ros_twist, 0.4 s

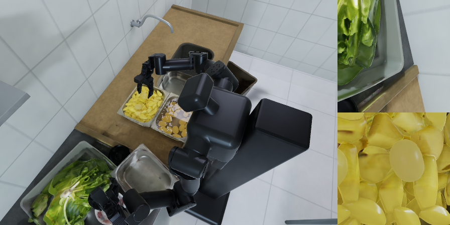R 501 -226 115, 3 37 -93, 100 -9 0, 74. L 379 434 242, 76 -32 -57, -39 -92 0, 103. Camera -13 443 1281, 21 -45 -86, -90 -43 0

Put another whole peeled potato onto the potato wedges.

right_twist: {linear: {x: -0.002, y: -0.030, z: 0.145}, angular: {x: 0.00, y: 0.00, z: 0.00}}
right_gripper: {position: 0.075}
left_twist: {linear: {x: 0.000, y: 0.000, z: 0.000}, angular: {x: 0.00, y: 0.00, z: 0.00}}
left_gripper: {position: 0.103}
